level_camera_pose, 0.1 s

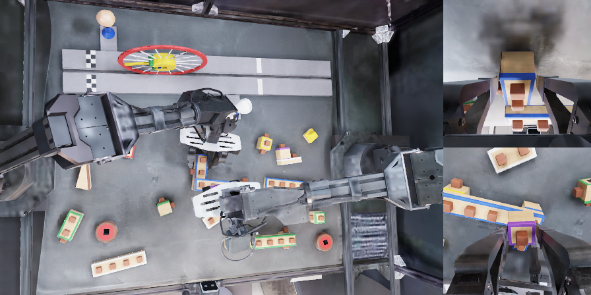R 199 771 -52, -2 100 0, -98 -2 -19, 31. L 179 848 15, -5 86 -50, 99 0 -10, 43. Camera 870, 27 96 7, 96 -27 0
R550693237498600500402498481031 L545712254495586450599500490043

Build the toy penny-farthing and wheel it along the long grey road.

R557695224499600500411499454000 L545702258498588452599497490050
